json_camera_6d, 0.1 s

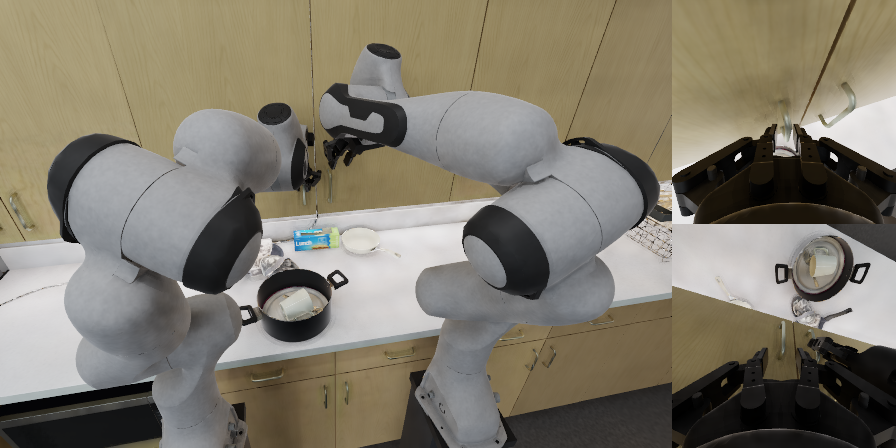R 12 -170 939, -25 50 83, -87 27 -42, 38. L -99 -111 1009, 8 35 93, 99 8 -12, 22. Camera 889, 0 -85 -53
{"right": {"position": [0.012, -0.170, 0.939], "rotation": [0.432, 0.822, -0.371, -0.868, 0.266, -0.419], "gripper": 0.038}, "left": {"position": [-0.099, -0.111, 1.009], "rotation": [0.113, -0.933, 0.343, 0.990, 0.078, -0.115], "gripper": 0.022}}

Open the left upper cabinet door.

{"right": {"position": [0.011, -0.171, 0.939], "rotation": [0.432, 0.822, -0.371, -0.867, 0.265, -0.422], "gripper": 0.038}, "left": {"position": [-0.098, -0.110, 1.007], "rotation": [0.114, -0.933, 0.341, 0.990, 0.077, -0.118], "gripper": 0.000}}
